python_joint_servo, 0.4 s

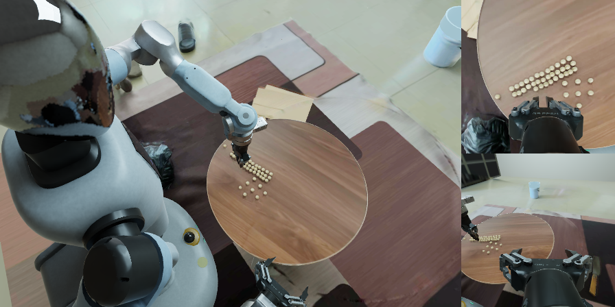R joints -110 77 71 136 18 -33 -38, 307 -323 266, 79 23 -57, 27 -96 -1, 104. L joints -9 -57 72 -87 -143 31 -61, 429 120 44, 0 0 -100, -9 -100 0, 18. Camera 83 -387 1152, 26 44 -86, 86 -51 0
right.servo_j([-1.920, 1.343, 1.241, 2.375, 0.322, -0.576, -0.665])
right.gripper.move(0.104)
left.servo_j([-0.162, -0.989, 1.253, -1.513, -2.498, 0.540, -1.059])
left.gripper.move(0.018)

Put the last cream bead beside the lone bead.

left.servo_j([-0.217, -0.866, 1.329, -1.538, -2.449, 0.598, -0.946])
left.gripper.move(0.019)
